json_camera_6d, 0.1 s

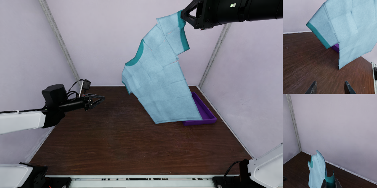R 124 -221 280, -50 -43 75, 86 -36 36, 11. L -206 22 534, 87 -21 45, 48 12 -87, 38. Camera 575, 0 -78 -63
{"right": {"position": [0.124, -0.221, 0.280], "rotation": [-0.116, -0.824, -0.555, 0.858, -0.365, 0.361], "gripper": 0.011}, "left": {"position": [-0.206, 0.022, 0.534], "rotation": [-0.126, -0.971, -0.203, 0.478, 0.120, -0.870], "gripper": 0.038}}

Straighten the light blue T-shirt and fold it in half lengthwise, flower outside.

{"right": {"position": [0.124, -0.221, 0.281], "rotation": [-0.115, -0.823, -0.556, 0.858, -0.364, 0.362], "gripper": 0.000}, "left": {"position": [-0.185, -0.007, 0.558], "rotation": [-0.257, -0.962, -0.096, 0.458, -0.033, -0.889], "gripper": 0.032}}
